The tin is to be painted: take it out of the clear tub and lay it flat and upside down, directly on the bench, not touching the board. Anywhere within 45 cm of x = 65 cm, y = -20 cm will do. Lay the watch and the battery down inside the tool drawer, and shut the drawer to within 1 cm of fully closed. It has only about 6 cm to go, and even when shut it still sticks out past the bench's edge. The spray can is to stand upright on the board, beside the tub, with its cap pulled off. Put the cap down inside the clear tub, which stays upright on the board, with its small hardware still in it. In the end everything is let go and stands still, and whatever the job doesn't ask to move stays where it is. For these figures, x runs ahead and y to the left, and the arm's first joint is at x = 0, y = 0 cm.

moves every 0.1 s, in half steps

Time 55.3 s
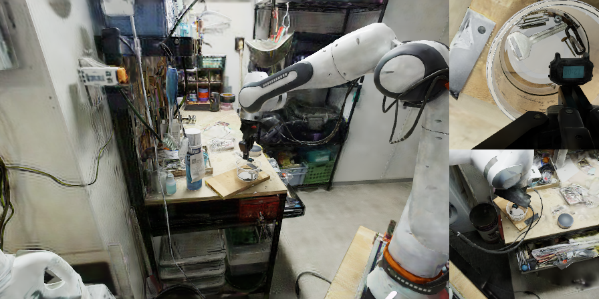C526 R524611458493599493451490413006e601510374

R534474495500502493495
R534484495500502493495
R532484496500502493495
R532484496500502493495
R528484497500504493495
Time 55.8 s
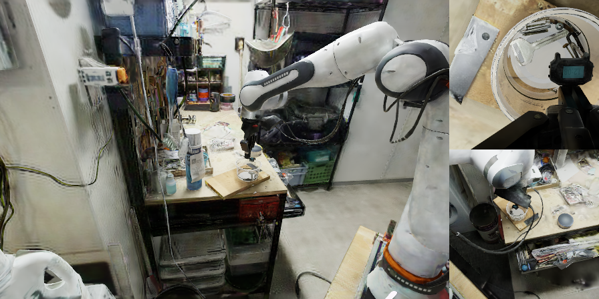C526 R526610458495600492451491413006e602509374

R519484495
R509486496
R502494496
R499500496
R498504497
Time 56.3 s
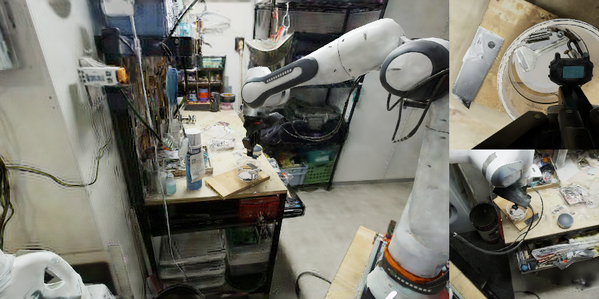C526 R528607458496600493449492414006e603509373

R498506497
R498506497
R498506497
R496504498
R497502500
R497502502
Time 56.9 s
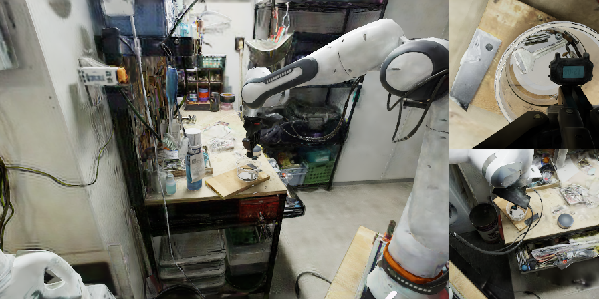C526 R528608457497600492449491414006e603509373

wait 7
R518504514502492503495
R537506522504486505495
R564510534505476506495
R586510540506470508495
R598506543504468509495
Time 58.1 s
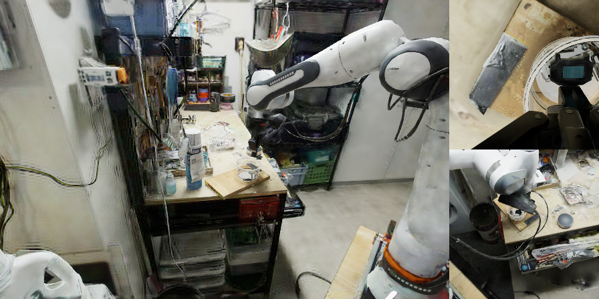C526 R533610462496600494456493411006e604509373

R578500526504474509495
R574498522503474510495
R571498521504472512495
R579500525504468512495
R562498518504474512495
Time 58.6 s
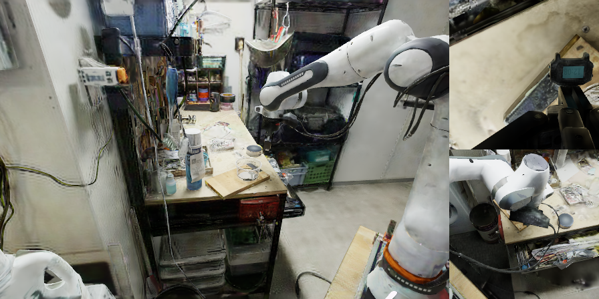C526 R550612470495600496472495404006e609507373

R565500519502474513495
R566500520504472515495
R573502527502470516495
R559500521501476514495
R560504522502476513495
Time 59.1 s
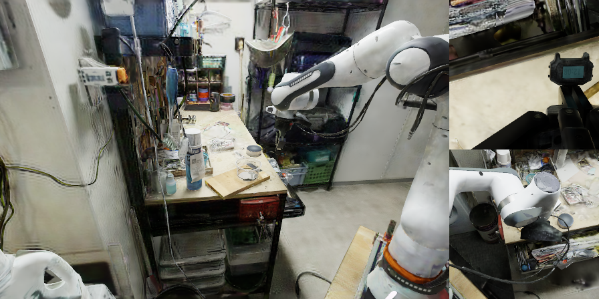C526 R564614476492600497487496401006e612507374

R559510525504472515495
R557514525504472515495
R559530528504472515495
R558546534504474515495
R542544529502478513495
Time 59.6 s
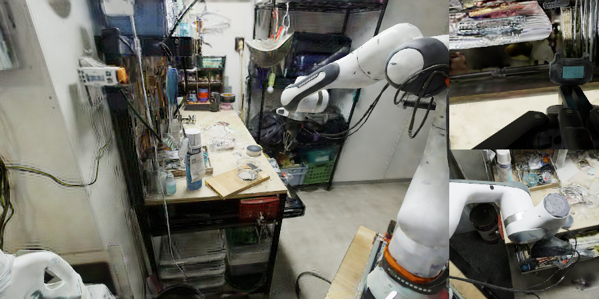C526 R574617480489599498502498400006e614507375

R531560527503482510495
R522572526503482510495
R513564523503486510495
R505574519502490509495
R499580518502492509495
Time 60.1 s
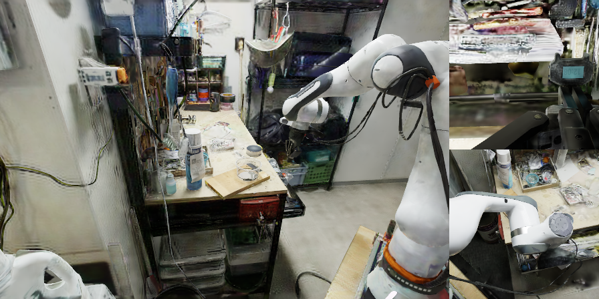C526 R580630484487599497511499401006e611510382

R492582516502494509495
R488590514502496509495
R484594512502496509495
R481598512500498507495
R484572512502498506495
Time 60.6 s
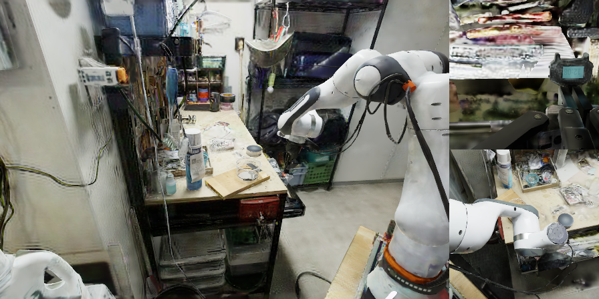C526 R579647485486599497513499401006e606516390

R485572514502498506495
R482574516503498508495
R481582517502498509495
R485566516500498507495
R485574519500498507495
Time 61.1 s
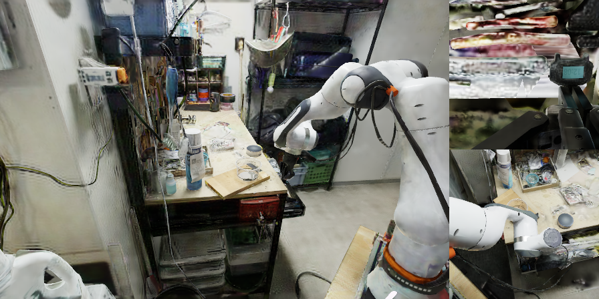C526 R577661484486599497513499401006e602522397

R483578523502500506495
R480580523503500508495
R481578522502500506495
R483570521500500507495
R485556519500500507495
